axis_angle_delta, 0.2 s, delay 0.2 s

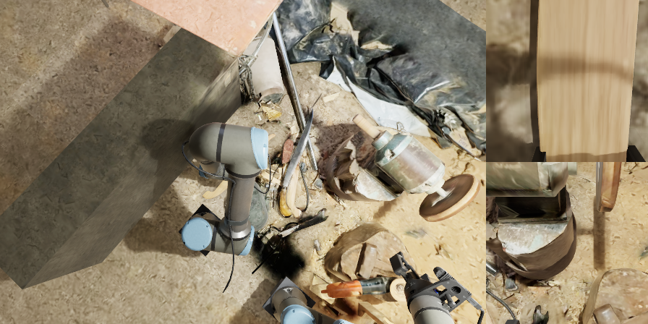R 372 -303 637, 52 1 -86, -3 -100 -3, 87. L 370 320 17, 0 1 -100, 4 -100 -1, 54. Camera 183 168 1496, 12 10 -99, 65 -76 0

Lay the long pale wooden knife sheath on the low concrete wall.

left position: 0.0 0.0 0.0; rotation: 0.60 0.19 0.78 0.1; gripper: 0.9
